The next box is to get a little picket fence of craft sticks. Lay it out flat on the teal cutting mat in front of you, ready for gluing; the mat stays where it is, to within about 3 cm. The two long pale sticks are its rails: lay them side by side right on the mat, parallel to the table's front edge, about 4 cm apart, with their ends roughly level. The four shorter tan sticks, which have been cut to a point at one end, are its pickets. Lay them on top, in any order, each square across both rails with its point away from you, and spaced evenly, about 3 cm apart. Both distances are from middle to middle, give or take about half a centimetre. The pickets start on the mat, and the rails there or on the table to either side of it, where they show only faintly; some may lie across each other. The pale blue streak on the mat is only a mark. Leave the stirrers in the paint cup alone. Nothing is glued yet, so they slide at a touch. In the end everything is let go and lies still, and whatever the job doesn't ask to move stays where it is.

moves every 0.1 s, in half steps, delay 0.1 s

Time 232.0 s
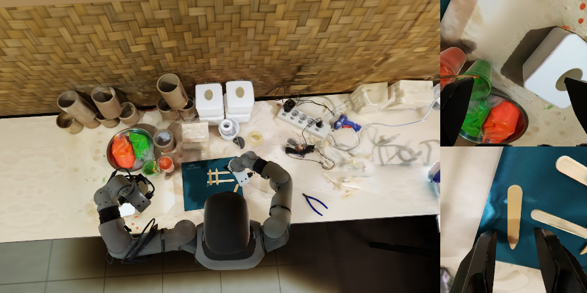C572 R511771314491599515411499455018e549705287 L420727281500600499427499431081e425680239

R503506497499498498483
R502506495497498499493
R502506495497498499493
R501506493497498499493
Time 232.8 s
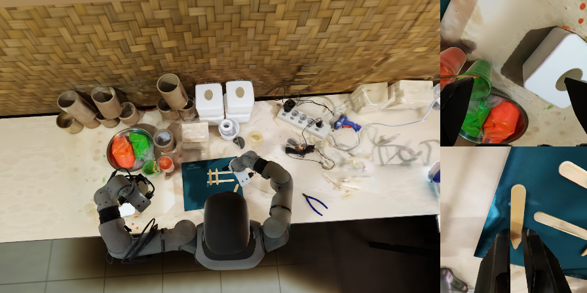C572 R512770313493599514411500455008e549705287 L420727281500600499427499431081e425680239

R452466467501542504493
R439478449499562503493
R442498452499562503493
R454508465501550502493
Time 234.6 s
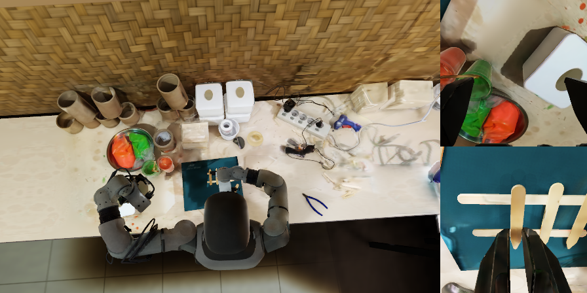C572 R501768304499599516400499495009e545713284 L420727281500600499427499431081e425680239

R499512503
R500508500
R502506499e500492504
R501504497e500492504
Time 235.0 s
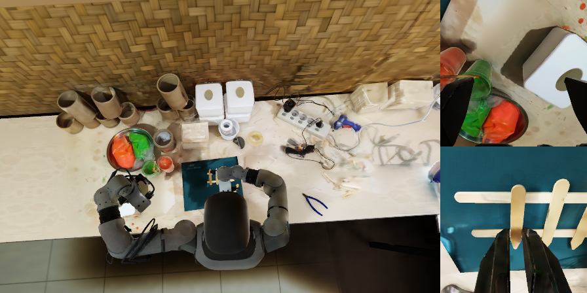C572 R501769304498599516400499495009e545713284 L420727281500600499427499431081e425680239

hold
R495502493498500501514
R497500497498500501512
R497500499500500500509
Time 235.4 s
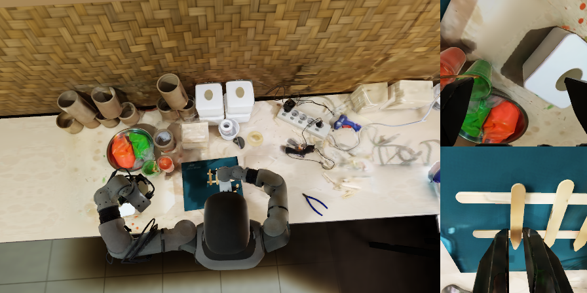C572 R501769304499599517400500495018e545713285 L420727281500600499427499431081e425680239

hold
hold
hold
R500494500
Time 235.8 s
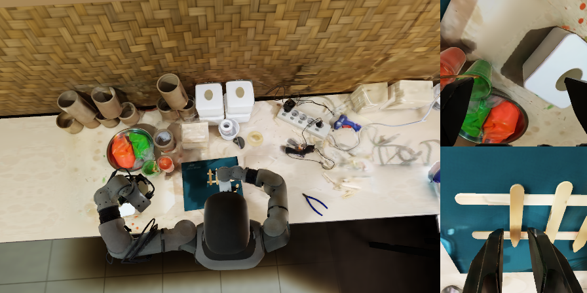C572 R501769304499599517400500495019e545712285 L420727281500600499427499431081e425680239

R500490500
R499482498
R500476500
R506466493477508501511e502464516
R513460484454514499511e496452521
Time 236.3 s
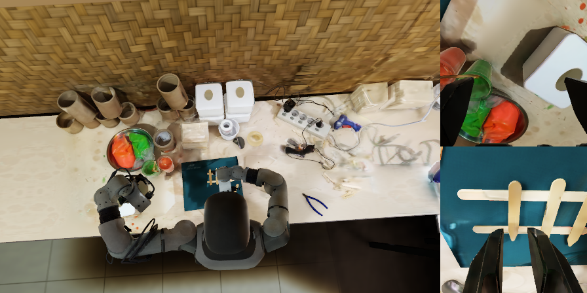C572 R500765304498599515400499495023e545710286 L420727281500600499427499431081e425680239

R529468465421526502507
R538480444398534504500
R549488429402548514500
R553490418416560521500
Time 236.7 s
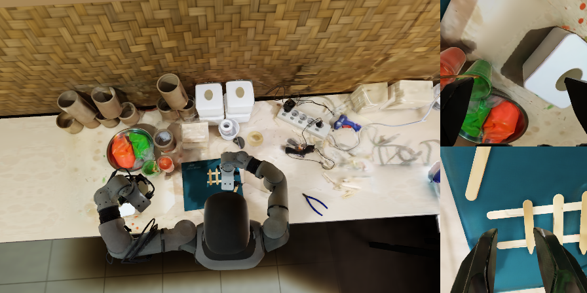C572 R506761296496594465401500514029e547706287 L420727281500600499427499431081e425680239

R550508430451552513500e585506476
R526520446481536507500e565492480
R509520468498516501500
R503512480498506501500
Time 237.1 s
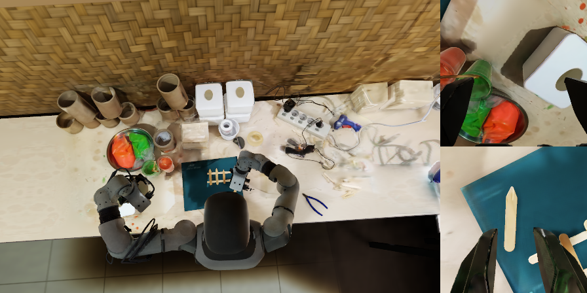C572 R514764287479584451408500539029e556708284 L420727281500600499427499431081e425680239

R500506494
R504504500
R504504500
R504504500
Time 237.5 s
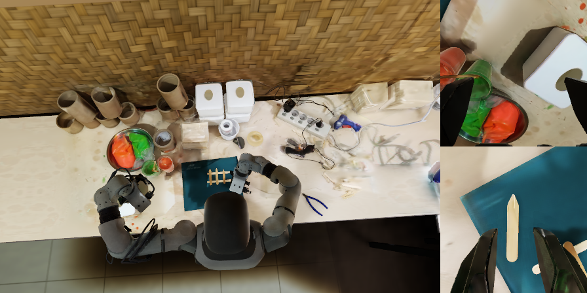C572 R513764286479584450408500539029e557707284 L420727281500600499427499431081e425680239

R504502499
R504502499
hold
hold
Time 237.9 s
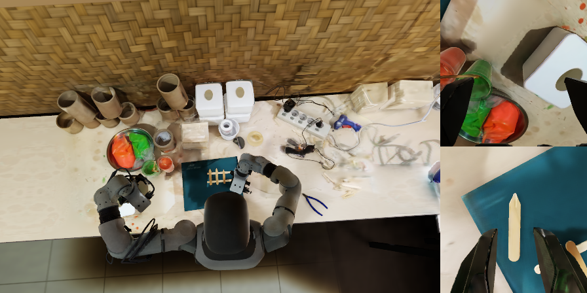C572 R514764286479584450408500539029e557708284 L420727281500600499427499431081e425680239

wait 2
R499514498
R497530497500502500500
R497534499
R501530502
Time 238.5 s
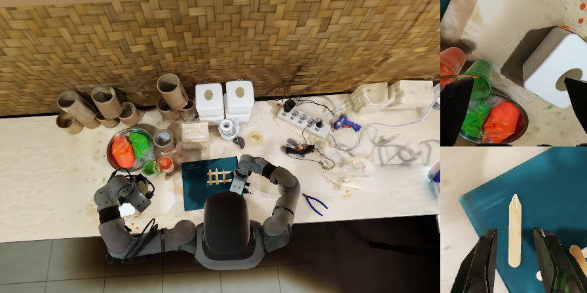C572 R513767285479584450408500539029e556709283 L420727281500600499427499431081e425680239

R501524504
R501520502
R500512500
R500508500
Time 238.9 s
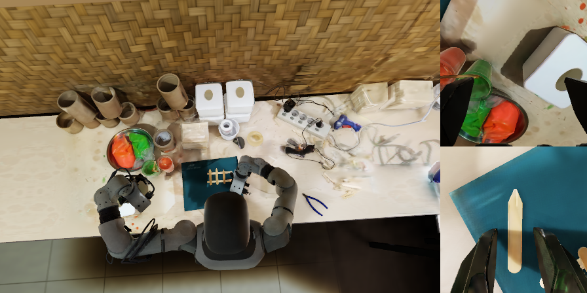C572 R513771285479584450408500539029e555711283 L420727281500600499427499431081e425680239

R499506498e497494503
R499506498e497494503
R499506498499504498471
R502506499499504498471
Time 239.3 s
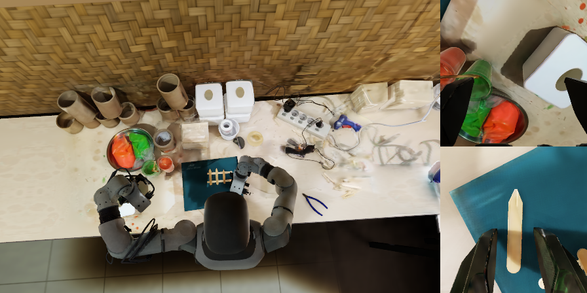C572 R513771285479584450407499538024e554710284 L420727281500600499427499431081e425680239

R500508500501504497483
R502506499499502498491
R502506499499502498491
R499506498499502498491
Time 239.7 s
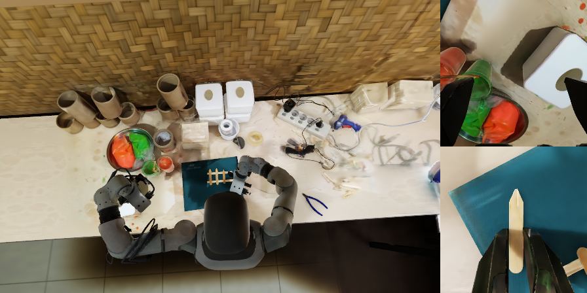C572 R513771285478584450408499539011e555710284 L420727281500600499427499431081e425680239

R499492498
R501480497
R500456504492524501491
R493434509486544508491
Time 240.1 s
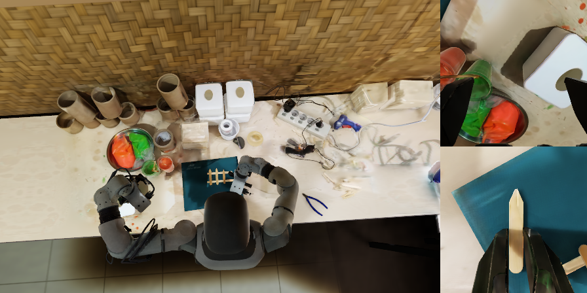C572 R515769285478584451409501542011e558708283 L420727281500600499427499431081e425680239

R488434518479578517491
R482444520477598522491
R480460525481612527491
R477466529486614525491
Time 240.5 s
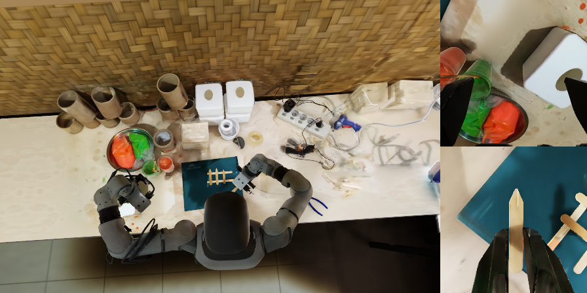C572 R515760289446576462444502583011e569704277 L420727281500600499427499431081e425680239

R478474530495616519491
R480478530498618516491
R483484528499616509491e531512449
R484490526500614504491e514532460
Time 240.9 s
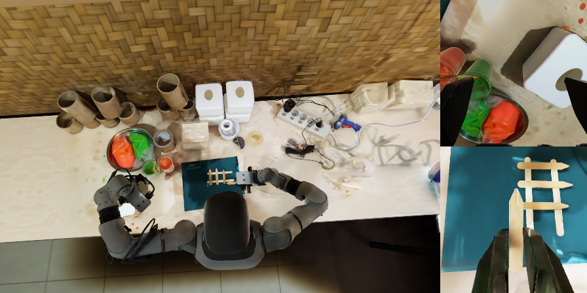C572 R512758294428569508513502599011e577703268 L420727281500600499427499431081e425680239

R488492529500604496491
R492494527498598490491
R496504521491594489491
R500512515484594487491
